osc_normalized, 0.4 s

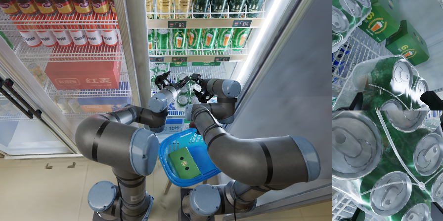R 590 -201 138, 64 36 -68, 32 68 66, 88. L 580 -118 155, 79 -39 -47, 12 -66 74, 88. Camera -135 -36 984, 54 0 -84, 3 -100 2

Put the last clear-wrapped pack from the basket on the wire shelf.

[0.139, 0.011, -0.006, -0.002, -0.062, 0.005, -1.00, 0.142, 0.010, -0.012, 0.004, -0.052, 0.007, -1.00]
